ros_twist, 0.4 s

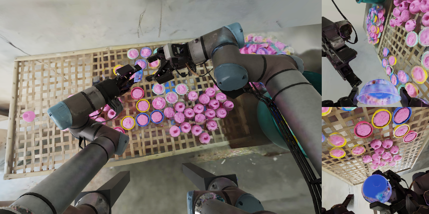R 537 2 280, -1 87 -50, -96 13 25, 87. L 541 42 245, 58 -74 -35, -21 27 -94, 71. Camera 262 -2 800, 24 -6 -97, -10 -99 4

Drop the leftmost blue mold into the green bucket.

right_twist: {linear: {x: 0.004, y: 0.095, z: -0.067}, angular: {x: 0.00, y: 0.00, z: 0.00}}
right_gripper: {position: 0.087}
left_twist: {linear: {x: 0.000, y: -0.001, z: 0.000}, angular: {x: 0.00, y: 0.00, z: 0.00}}
left_gripper: {position: 0.031}
